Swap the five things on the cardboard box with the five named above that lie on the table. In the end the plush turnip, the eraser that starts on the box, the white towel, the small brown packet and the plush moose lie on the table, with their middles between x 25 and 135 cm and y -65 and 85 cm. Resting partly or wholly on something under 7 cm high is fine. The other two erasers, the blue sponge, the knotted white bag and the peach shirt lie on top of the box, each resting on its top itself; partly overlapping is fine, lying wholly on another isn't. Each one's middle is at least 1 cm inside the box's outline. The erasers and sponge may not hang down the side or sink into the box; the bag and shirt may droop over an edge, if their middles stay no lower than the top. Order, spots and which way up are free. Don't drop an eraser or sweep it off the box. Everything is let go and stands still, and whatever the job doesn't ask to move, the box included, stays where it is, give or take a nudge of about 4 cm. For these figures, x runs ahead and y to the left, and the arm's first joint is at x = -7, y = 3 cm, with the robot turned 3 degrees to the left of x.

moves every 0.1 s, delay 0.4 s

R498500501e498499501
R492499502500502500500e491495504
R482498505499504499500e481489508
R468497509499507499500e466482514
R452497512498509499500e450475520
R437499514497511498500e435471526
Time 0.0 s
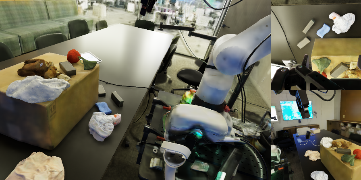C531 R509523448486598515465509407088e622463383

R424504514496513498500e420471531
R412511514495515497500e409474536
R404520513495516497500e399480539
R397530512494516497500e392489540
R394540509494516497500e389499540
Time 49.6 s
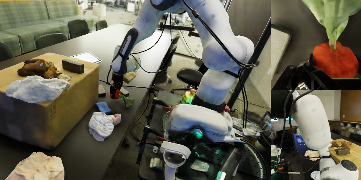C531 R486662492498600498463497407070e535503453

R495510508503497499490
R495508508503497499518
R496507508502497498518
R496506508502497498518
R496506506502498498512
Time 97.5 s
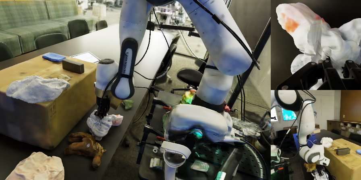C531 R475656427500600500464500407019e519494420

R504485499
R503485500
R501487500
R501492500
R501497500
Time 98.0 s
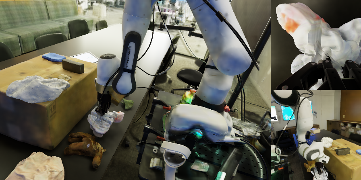C531 R476653426500600500465500406019e522489419

hold
R500503500
R499504500
R498504500
R498503500
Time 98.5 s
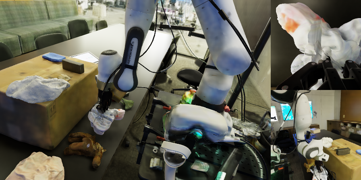C531 R477650426500600500465500406019e524486419

R498503500
R498503500
R498503501
R498503501
R498503501
R497502501
R498501501
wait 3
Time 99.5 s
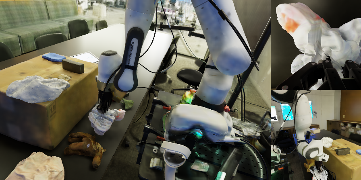C531 R477651426500600500465500406019e524486419

hold
R499479500
R498459500501500501490
R497436501501500502490
R500419501501499502490
R505409500501499502490
R511430499
R513431498
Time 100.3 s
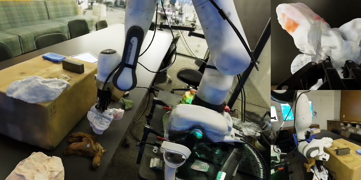C531 R473643427498600500465499406019e530481419

R514431496501500500490
R511424495500500501490
R509416496501500502490
R510413496
R507413496501500502490
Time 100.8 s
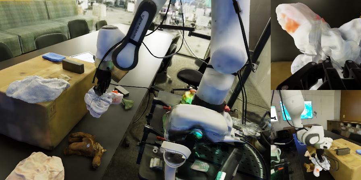C531 R471620428496600501467500406019e545467415

R504415496501500503490
R492420497500500503490
R479425499500500503490
R467442499
R460459498498499502490
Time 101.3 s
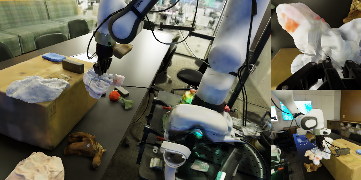C531 R469591429493600503467500406019e562457404

R456472498497499502490
R466486497497500501490
R462494499497500500490
R458498500
R451499502498500500490
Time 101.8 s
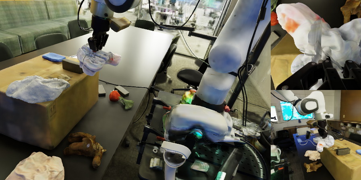C531 R460568431489599506468502405019e570455398

R458500500
R456501500
R454502499499501500490
R449501499
R457501497
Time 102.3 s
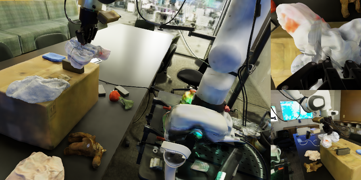C531 R446566434487599504469500405019e562457404

R456502498499501500490
R453502499
R448502501499501501490
R457502499
R455503500
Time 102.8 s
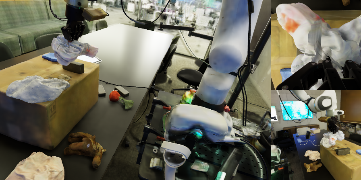C531 R431566436486599504470500405019e551463411

R453503501
R448502502500501500490
R456502499
R454507499500501501490
R453510500
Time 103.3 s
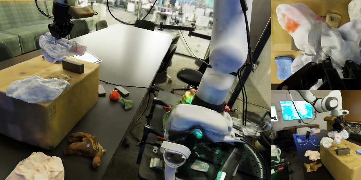C531 R418566438484599504470499404019e542469416

R448512501
R457511499
R457519498501501501490
R458525498
R456531498
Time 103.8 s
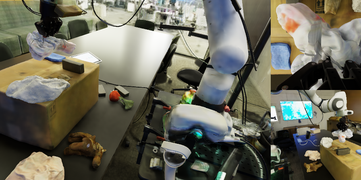C531 R404567441482598503471498404019e531479419

R464525496
R469531495501501501490
R474535494
R476539494
R479533493
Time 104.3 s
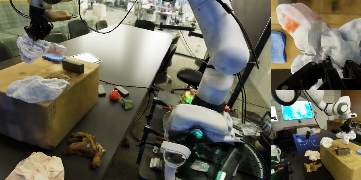C531 R392575443482598503471498404019e521491421

R481531493502500503490
R483527492502500503490
R486523492502500503490
R488520491
R489517491
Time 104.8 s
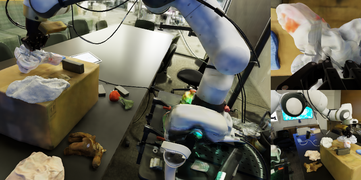C531 R387590444482598503471498404019e515503422

R489514491
R489509491
R490508491
R490508491
R490509491
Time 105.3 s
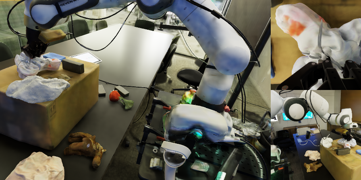C531 R386596445482598503471497404019e513507422

R491510491
R491509491
R491507491
R491507491
R491506491502501502540
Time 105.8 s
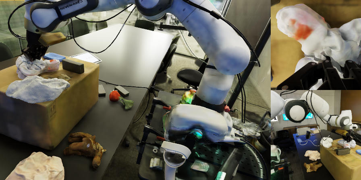C531 R386599445481598503471497404019e513508422

R491506491502501502540
R491506491502501502539
R493504491502500501531
R495500493501500501522
R497497497500500500514
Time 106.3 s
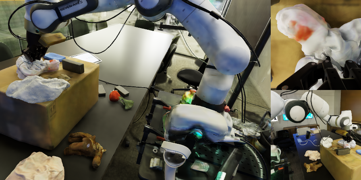C531 R386600445481598503471498404028e513509422

R499497501500501500505
R501498503
R502500502
R503501500
R502501499
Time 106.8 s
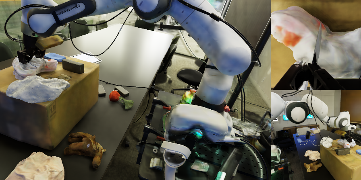C531 R383601442479598505470499405059e511510420

R502500499
R502500499
R502500499
R502500499
hold
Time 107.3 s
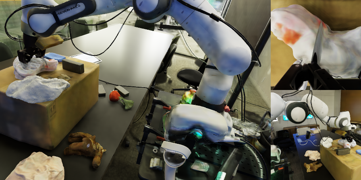C531 R383601443480598506470499405059e511510420

hold
hold
hold
hold
R500482499499500500514
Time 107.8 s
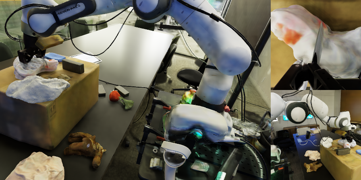C531 R384601443480598505470499405059e511510420

R500465499499500500514
R507447497499501498512
R514436494498502496500
R529448489497503495500
R540465485497503494500
